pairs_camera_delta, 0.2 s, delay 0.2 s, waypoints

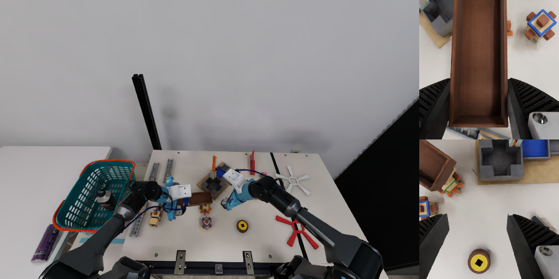R 90 245 736, -33 39 86, 72 -49 50, 67. L -120 269 748, 36 43 83, 15 85 -51, 52. Camera 853, 3 -70 -71

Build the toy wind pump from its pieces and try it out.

R: position x=-10 y=-2 z=-3 rotation rx=-5.9 ry=+0.4 rz=+10.9 grip=+1 | L: position x=+0 y=+0 z=+1 rotation rx=-0.3 ry=-0.1 rz=+0.1 grip=-41
